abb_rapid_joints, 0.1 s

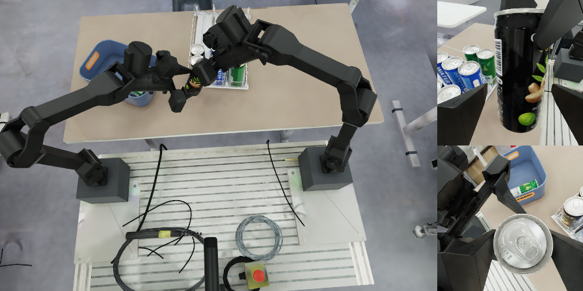R joints 58 102 105 -46 -11 18, 232 23 277, 22 71 -67, 75 -56 -35, 48. L joints -50 77 58 -9 21 10, 221 55 229, 25 -86 -45, -95 -30 3, 72. Camera -251 4 929, 35 -2 -94, -6 -100 0
T_ROB_R: MoveAbsJ [57.8,102.1,105.4,-46.2,-11.1,18.2], vmax, fine, tool0;
T_ROB_R: g_MoveTo 47.6;
T_ROB_L: MoveAbsJ [-49.6,77.3,57.8,-9.2,21.3,9.8], vmax, fine, tool0;
T_ROB_L: g_MoveTo 72.2;

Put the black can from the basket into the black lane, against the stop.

T_ROB_R: MoveAbsJ [57.9,102.0,105.4,-45.9,-11.4,18.2], vmax, fine, tool0;
T_ROB_R: g_MoveTo 3.7;
T_ROB_L: MoveAbsJ [-48.8,75.1,58.0,-11.8,22.0,10.3], vmax, fine, tool0;
T_ROB_L: g_MoveTo 72.4;
